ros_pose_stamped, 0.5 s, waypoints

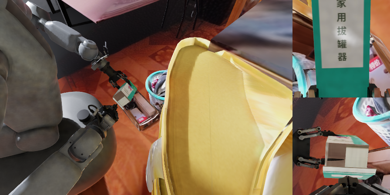R 269 -35 324, 49 73 -48, 45 -68 -58, 0. L 369 100 260, 48 -51 -71, -76 18 -63, 59. Camera 224 -483 918, 26 56 -78, 91 -42 0
right_pose: {position: {x: 0.2686, y: -0.0347, z: 0.3244}, orientation: {x: -0.853, y: -0.113, z: -0.337, w: 0.382}}
right_gripper: {position: 0.0000}
left_pose: {position: {x: 0.3693, y: 0.1003, z: 0.2599}, orientation: {x: -0.521, y: 0.765, z: -0.373, w: 0.057}}
left_gripper: {position: 0.0591}

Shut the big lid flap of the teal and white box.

right_pose: {position: {x: 0.3054, y: -0.0056, z: 0.3187}, orientation: {x: -0.851, y: -0.112, z: -0.343, w: 0.382}}
left_pose: {position: {x: 0.3691, y: 0.1001, z: 0.2598}, orientation: {x: -0.521, y: 0.765, z: -0.373, w: 0.057}}
left_gripper: {position: 0.0192}
